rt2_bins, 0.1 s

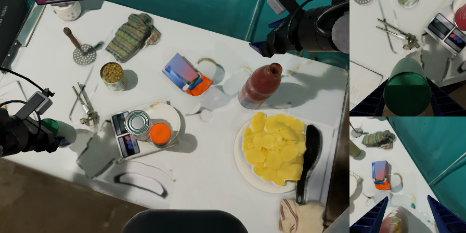R 556 -241 259, 44 44 -78, 71 -71 0, 76. L 320 327 150, 27 -19 -94, -56 -83 0, 67. Camera 183 -14 910, 23 0 -97, 0 -100 0

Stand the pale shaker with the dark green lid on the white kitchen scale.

0 128 128 128 128 128 128 64 131 121 133 128 129 129 191
